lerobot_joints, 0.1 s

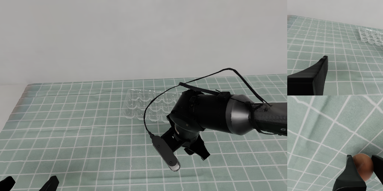R joints 47 115 -75 -17 53 -68, 305 -66 36, 18 -15 -97, 83 55 7, 37. L joints -12 -1 -3 14 31 -24, 167 284 148, 91 -12 -39, -5 -98 18, 100. Camera 86 44 489, 68 3 -74, 0 -100 -3
{"right_j1.pos": 47.4, "right_j2.pos": 115.4, "right_j3.pos": -75.0, "right_j4.pos": -17.0, "right_j5.pos": 52.8, "right_j6.pos": -67.5, "right_grip.pos": 37, "left_j1.pos": -11.9, "left_j2.pos": -1.2, "left_j3.pos": -2.6, "left_j4.pos": 13.6, "left_j5.pos": 31.2, "left_j6.pos": -24.5, "left_grip.pos": 100}

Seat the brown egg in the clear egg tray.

{"right_j1.pos": 45.7, "right_j2.pos": 109.0, "right_j3.pos": -69.8, "right_j4.pos": -14.8, "right_j5.pos": 44.4, "right_j6.pos": -61.5, "right_grip.pos": 32, "left_j1.pos": -11.9, "left_j2.pos": -1.2, "left_j3.pos": -2.6, "left_j4.pos": 13.6, "left_j5.pos": 31.2, "left_j6.pos": -24.5, "left_grip.pos": 100}
